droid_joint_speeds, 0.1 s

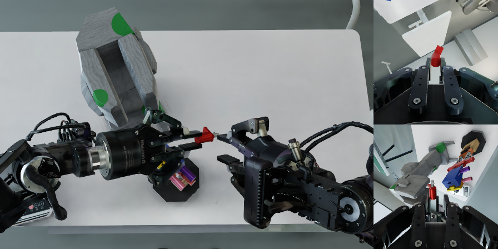R joints 144 -51 -14 113 -93 40 30, 296 -43 505, 40 53 -75, -87 -3 -49, 33. L joints -74 53 -43 -120 -61 34 30, 315 10 482, 29 -85 -45, 87 4 49, 17. Camera 141 18 1183, 28 1 -96, 2 -100 0

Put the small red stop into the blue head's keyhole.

[0.01, 0.00, -0.02, 0.00, 0.01, -0.01, 0.00, 0.62, 0.03, 0.04, -0.02, 0.01, 0.00, -0.03, 0.03, 1.00]
